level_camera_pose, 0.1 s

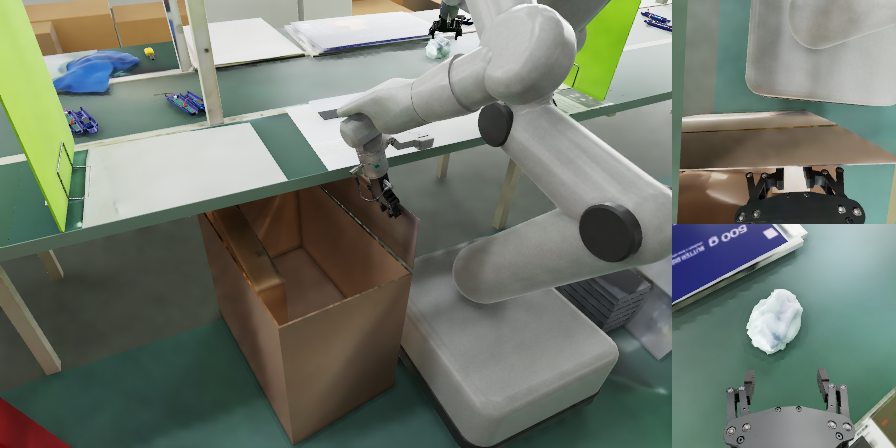R 372 451 1620, 13 71 69, 98 0 -19, 70. L 122 639 872, 26 94 22, 54 4 -84, 21. Camera 553, 0 62 79, 100 0 0
R593613655513571569598500481070 L531660468526594522554504416021

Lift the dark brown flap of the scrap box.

R593613655513571569598500482071 L531660468527594522554504416021
